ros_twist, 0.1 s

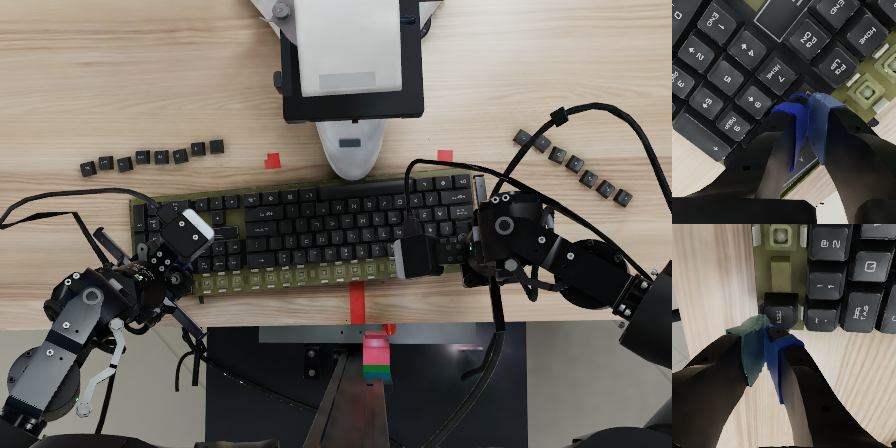R 157 -140 48, -12 0 -99, 99 9 -12, 0. L 154 211 40, 19 -19 -96, -71 -70 -1, 0. Camera 147 -7 853, 7 4 -100, -1 -100 -4

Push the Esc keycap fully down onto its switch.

right_twist: {linear: {x: 0.038, y: -0.141, z: 0.007}, angular: {x: -0.09, y: -0.14, z: -0.48}}
right_gripper: {position: 0.026}
left_twist: {linear: {x: 0.000, y: 0.000, z: 0.000}, angular: {x: 0.00, y: 0.00, z: 0.00}}
left_gripper: {position: 0.000}
